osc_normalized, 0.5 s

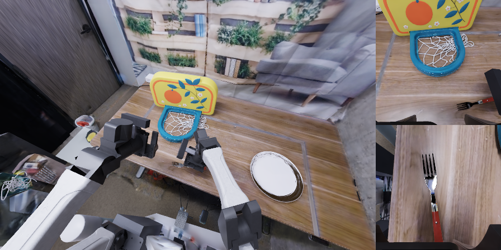R 399 30 48, -4 33 -94, 100 7 -1, 49. L 340 246 239, 76 -2 -65, 0 -100 2, 74. Camera 150 1 750, 55 20 -81, 34 -94 0

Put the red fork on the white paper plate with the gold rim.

[-0.023, 0.019, -0.068, 0.001, -0.001, 0.002, -0.11, 0.000, 0.000, 0.000, 0.000, 0.000, 0.000, -1.00]
